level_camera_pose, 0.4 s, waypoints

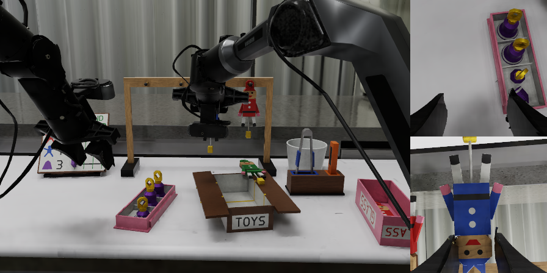R 15 147 840, 5 43 90, -100 -4 8, 30. L -194 206 632, 21 85 49, 92 -1 -39, 50. Camera 323, 0 25 97, 100 0 0
R504537460505543590400496508030 L451551408521585549592499461050

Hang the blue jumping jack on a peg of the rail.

R506531460508538592401496510019 L451551408521584549592500461050
